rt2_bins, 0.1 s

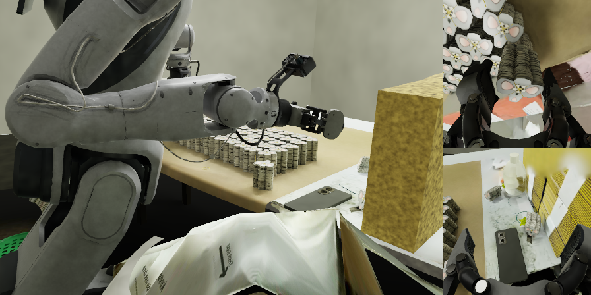R 362 -248 218, 97 12 -23, 13 -99 2, 121. L 201 374 116, 0 0 -100, -100 8 0, 58. Camera -144 -983 439, 33 89 -31, 94 -35 0

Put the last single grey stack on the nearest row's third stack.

0 128 128 128 128 128 128 0 128 127 129 128 128 128 131
